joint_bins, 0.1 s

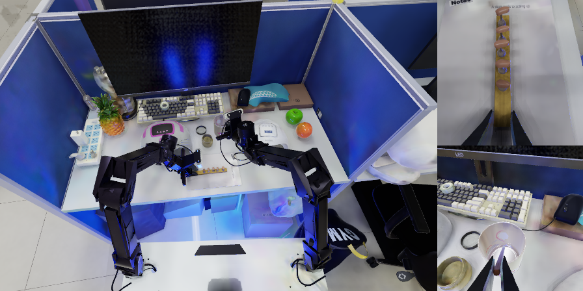R joints 28 118 74 26 5 1, 534 -37 124, 87 37 -33, 39 -92 0, 6. L joints -15 113 69 -30 36 66, 360 104 19, 5 -64 -77, -100 -8 0, 17. Camera -103 26 886, 57 -2 -82, -3 -100 0

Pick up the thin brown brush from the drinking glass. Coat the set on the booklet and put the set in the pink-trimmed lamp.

129 122 138 101 132 131 0 128 128 128 128 128 128 0
